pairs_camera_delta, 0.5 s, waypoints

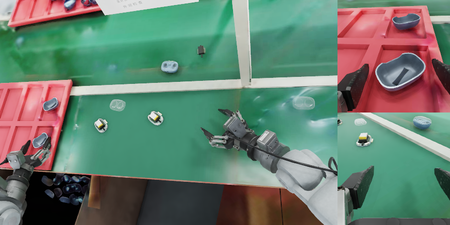R 129 22 867, -55 -38 74, 68 -72 14, 80. L -466 99 1029, 5 -68 73, 96 -16 -22, 79. Camera 846, -27 -41 -87

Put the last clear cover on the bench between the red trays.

R: position x=+0 y=+0 z=+0 grip=-1 | L: position x=+25 y=-23 z=-17 rotation rx=-0.5 ry=+0.5 rz=+1.7 grip=+1
